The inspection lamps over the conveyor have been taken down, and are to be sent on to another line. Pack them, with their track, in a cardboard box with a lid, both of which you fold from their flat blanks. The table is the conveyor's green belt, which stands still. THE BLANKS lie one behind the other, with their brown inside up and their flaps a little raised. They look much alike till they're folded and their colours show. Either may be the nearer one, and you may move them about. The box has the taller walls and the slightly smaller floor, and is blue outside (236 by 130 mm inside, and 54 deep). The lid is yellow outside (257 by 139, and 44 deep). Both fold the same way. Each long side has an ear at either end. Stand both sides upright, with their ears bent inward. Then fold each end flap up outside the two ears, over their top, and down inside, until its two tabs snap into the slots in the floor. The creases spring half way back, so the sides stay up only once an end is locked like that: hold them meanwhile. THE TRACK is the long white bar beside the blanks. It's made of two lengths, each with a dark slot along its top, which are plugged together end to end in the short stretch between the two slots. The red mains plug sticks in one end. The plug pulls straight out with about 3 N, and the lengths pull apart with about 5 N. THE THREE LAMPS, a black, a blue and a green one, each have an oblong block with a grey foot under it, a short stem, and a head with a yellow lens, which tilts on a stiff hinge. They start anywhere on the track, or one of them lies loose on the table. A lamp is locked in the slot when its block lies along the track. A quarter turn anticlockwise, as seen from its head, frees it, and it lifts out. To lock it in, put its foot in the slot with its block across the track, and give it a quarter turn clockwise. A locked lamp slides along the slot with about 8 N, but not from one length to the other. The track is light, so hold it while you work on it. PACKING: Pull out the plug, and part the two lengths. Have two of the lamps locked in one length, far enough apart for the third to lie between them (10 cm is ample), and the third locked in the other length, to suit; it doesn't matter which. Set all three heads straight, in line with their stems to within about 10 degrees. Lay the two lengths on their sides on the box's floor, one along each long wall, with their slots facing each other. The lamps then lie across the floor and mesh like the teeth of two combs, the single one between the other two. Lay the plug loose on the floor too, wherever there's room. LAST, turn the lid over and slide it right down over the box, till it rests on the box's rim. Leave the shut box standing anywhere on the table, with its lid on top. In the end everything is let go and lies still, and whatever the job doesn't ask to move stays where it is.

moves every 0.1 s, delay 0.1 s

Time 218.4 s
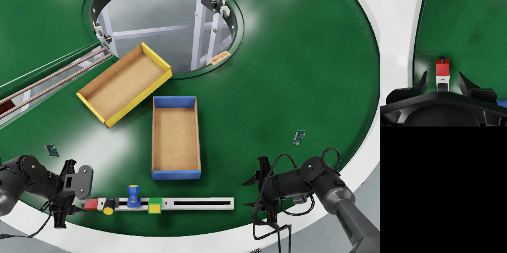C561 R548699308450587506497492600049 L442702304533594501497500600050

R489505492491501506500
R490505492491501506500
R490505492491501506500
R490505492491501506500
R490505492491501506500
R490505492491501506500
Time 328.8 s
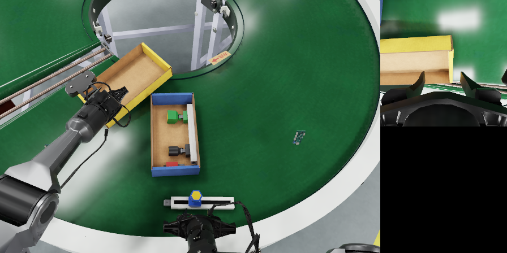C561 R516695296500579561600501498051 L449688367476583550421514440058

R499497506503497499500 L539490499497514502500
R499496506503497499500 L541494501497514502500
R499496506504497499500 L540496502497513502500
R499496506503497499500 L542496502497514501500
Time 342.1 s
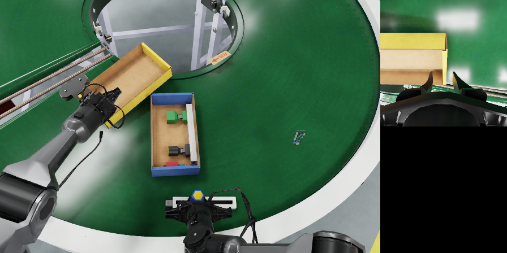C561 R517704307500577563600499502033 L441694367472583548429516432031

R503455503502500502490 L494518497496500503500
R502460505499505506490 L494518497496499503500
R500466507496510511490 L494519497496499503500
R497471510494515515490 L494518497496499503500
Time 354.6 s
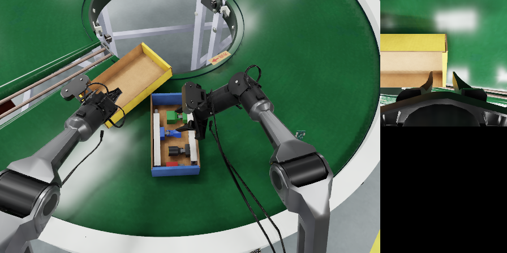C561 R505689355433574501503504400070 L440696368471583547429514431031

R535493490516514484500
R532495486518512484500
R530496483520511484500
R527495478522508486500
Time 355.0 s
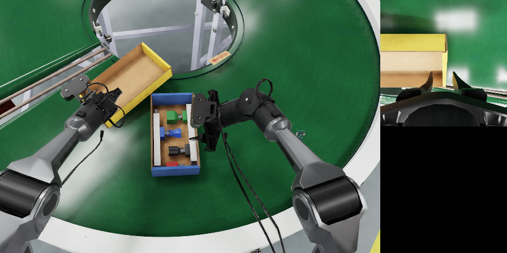C561 R515685348446581523493522403072 L440696368471583547429514431031

R526493477523506487500
R523491478523504489500
R520492482521502491500
R517494488519502493500
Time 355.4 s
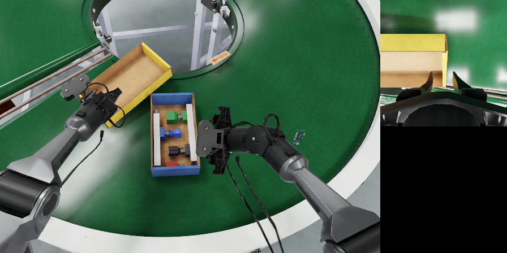C561 R521681337454578542493543410072 L440696368471583547429514431031

R512497499514502494500
R511498502512501495500
R510498503511501496500
R510499503512500496500
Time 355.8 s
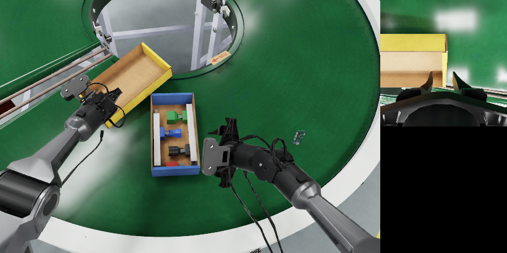C561 R524680331455575549493552415072 L440696368471583547429514431031

R508499504511500496500
R507499506511500496500
R506499507510501496500
R507499507510501496500
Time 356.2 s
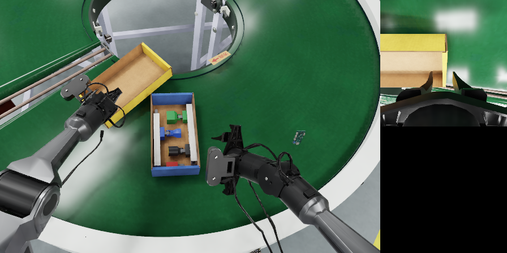C561 R526679328455571554493557418072 L440696368471583547429514431031

R507499507510501496500
R506499509509500496500
R504500512507501496500
R504501514506501496500
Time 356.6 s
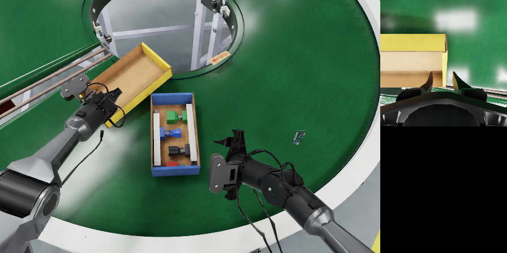C561 R527678326455569556494560420072 L440696368471583547429514431031

R503501515506501496500
R503501515506501496500
R503501515506501497500
R503501516506501497500
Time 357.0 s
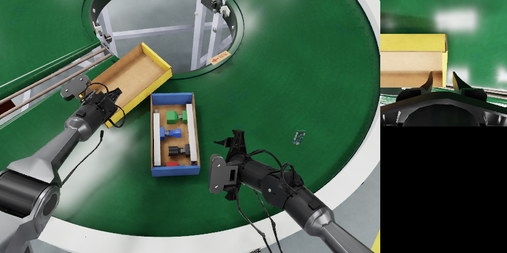C561 R527678326455570556494561421072 L440696368471583547429514431031

R503501516506501497500
R503500516506501497500
R503501516505501497500
R504501515505501497500
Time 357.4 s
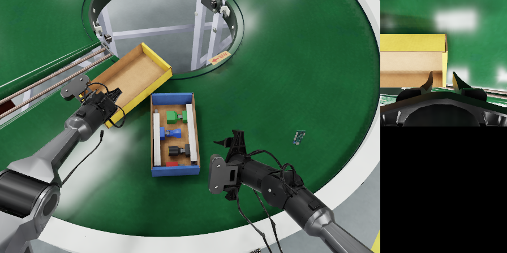C561 R527678326455569556495561421072 L440696368471583547429514431031

R504501515505501497500
R504501516505502496500
R504501516505502496500
R504501515505502497500
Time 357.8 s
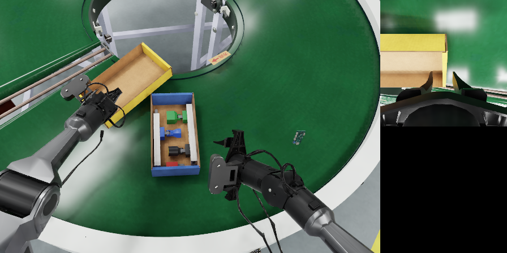C561 R527678326455569556494561421072 L440696368471583547429514431031

R503501515506500496500
R502501515506500497500
R503501515505501497500
R503501515505501497500
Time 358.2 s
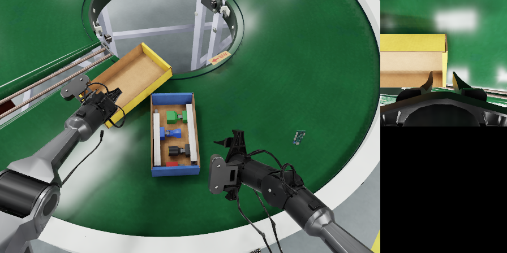C561 R527678326455569556495561421072 L440696368471583547429514431031

R504501515505502497500
R504501516505501497500
R504501516505501497500
R504501515505501496500
R504501515505502496500
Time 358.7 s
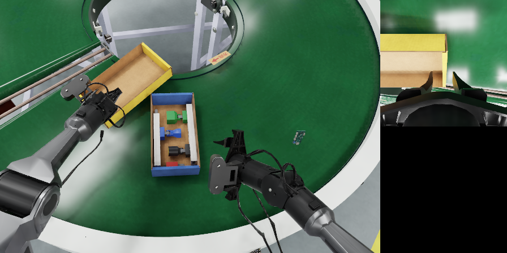C561 R527678326454569556495561421072 L440696368471583547429514431031

R504502515505502496500
R503501515505501497500
R502501515505501497500
R503501515506501497500
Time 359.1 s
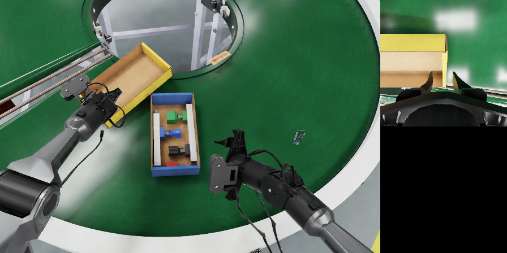C561 R527678326455569556495561421072 L440696368471583547429514431031

R503501515505501497500
R503501515505501497500
R503501518506501496500 L498508504
R503500520508501496500 L494515508501500501500
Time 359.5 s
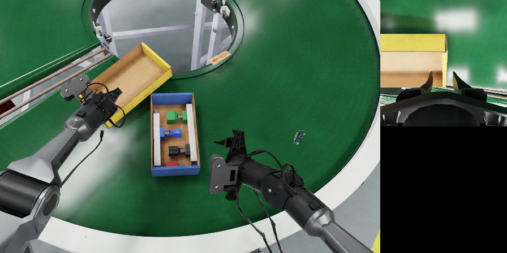C561 R527678326455569556495561421072 L440697368471583547429514431031

R504500522509501495500 L492521512
R504501524509501495500 L492522515503500500500
R495500534516499494500 L492523515
R486499545523497493500 L493522515502500500500
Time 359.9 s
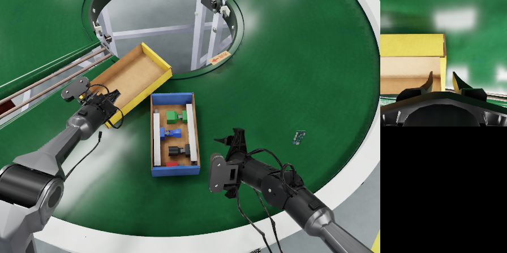C561 R527677329455566560495565424072 L437704372470583547429513431031

R487499540520498494500 L495515510
R484497536522497496500 L498506506502500500470
R479494535525495497500 L501498504503500499470
R472491534529493498500 L503483504503508500485
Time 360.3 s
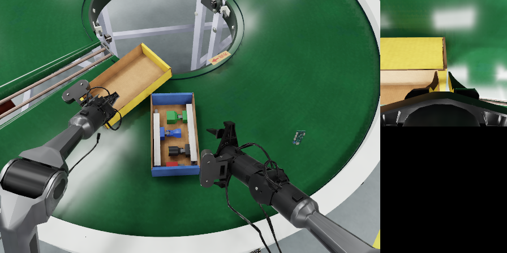C561 R521677337456556570499578437072 L435709373469582547429512431009

R467490529530491498500 L504471504502516501492
R464487522530491499500 L505459504502523502492
R463484518530491500500 L507453504503526502492
R463482512531490501500 L511452504503527502492
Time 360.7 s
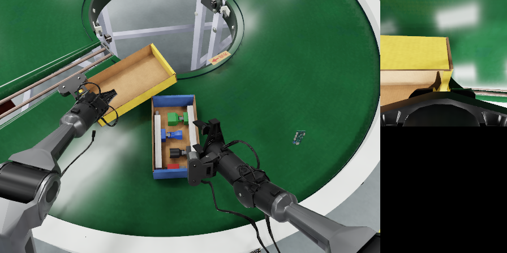C561 R512677343450538578503590458072 L434700374475582551417510445009

R463481508531490502500 L516453504504527502492
R462480500531489503500 L518453504504526501492
R461479494531488504500 L518451505505525501492
R462480488530488504500 L521452503504524501492
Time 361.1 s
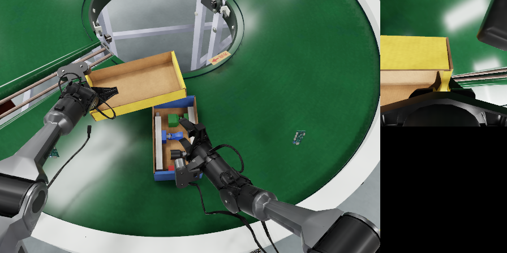C561 R503676344444519581503598480072 L438689375489583555404506472009

R463482484528488505500 L524454501503524501492
R472483487522490504500 L519466501504516499492
R481485491515492504500 L520472500504515499492
R487487495510494503500 L522475500503514498492
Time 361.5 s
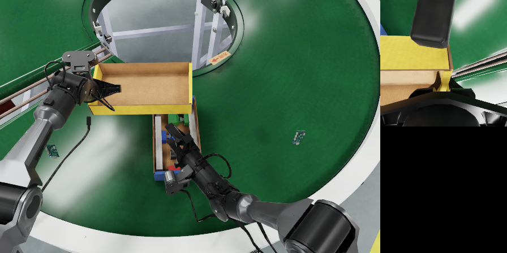C561 R496675341439506579502600495072 L443680374498584555400501494009

R489489496508494502500 L525475501503515499492
R489489496508494502500 L520478502504510497492
R489490496507495502500 L521484502504508497492
R489490496507495502500 L522487502504508496492
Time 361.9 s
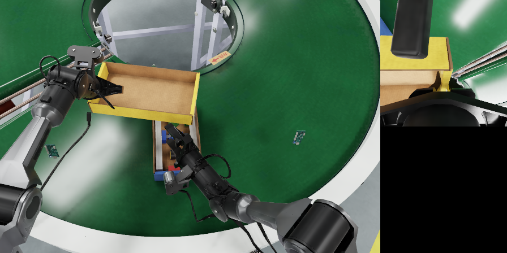C561 R496675341439506579503600494072 L445677374502585553400498507009

R489490496507495502500 L523487502504508496492
R490489497507495502500 L523488503504508496492
R490489497507495503500 L522489503504507496492
R490489498507495503500 L522490503503507496492
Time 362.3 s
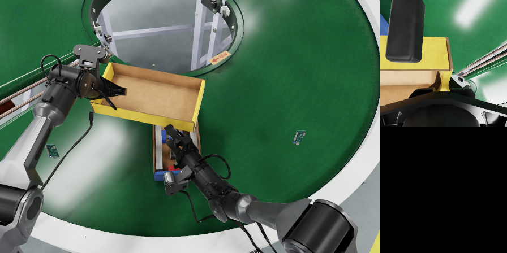C561 R496676341439508579504600493072 L449676373505585552401497515009

R490488498507495503500 L522491502503506496492
R490488498507495503500 L520491503503505495492
R490487498508495503500 L517491504504503495492
R490486498508496503500 L514491504504501494492
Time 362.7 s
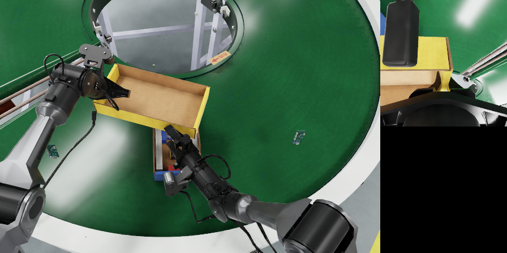C561 R496677341439509579504600492072 L451676373507586551402496521009

R491486498508496504500 L513491504504501494492
R490486498508495503500 L513491504504500494492
R490485498509495503500 L513491505504500494492
R490486498509495503500 L513491505504500494492
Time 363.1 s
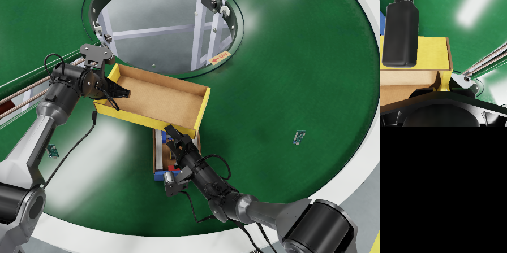C561 R496677341440509579504600491072 L451676373508586550402496521009

R490485498509495503500 L513491504504501494492
R490485498509495503500 L513491504504501494492
R490485498509495503500 L512491504504500494492
R490485498509495503500 L512491504504500494492
R490485498509495503500 L512491504504500494492
R491485498508495504500 L512491504504500494492
R493487499507497504500 L512491504504500494492
R496489500505498503500 L512491504504500494492
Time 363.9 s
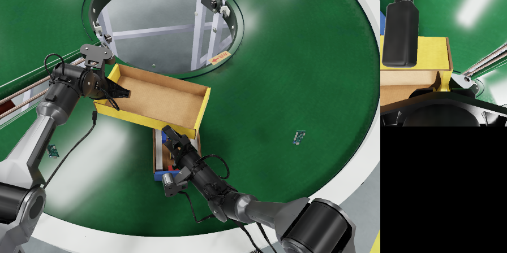C561 R495676340437506577504600495072 L452676373508586550402497521009

R498491500504499503500 L511491505504501495492
R498491500504499503500 L508492504504501497492
R498491500504499503500 L504493503503500498492
R498491500504499503500 L503494503503500499492
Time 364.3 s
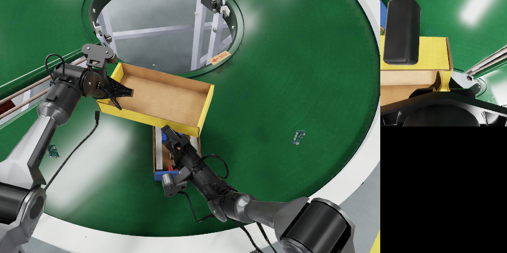C561 R494676340437506577503600496072 L454675373511585552402500521009

R498491500504499503500 L502494503
R498491500504499503500 L502494502
R499493501503500502500 L502494502
R499494501 L502494502
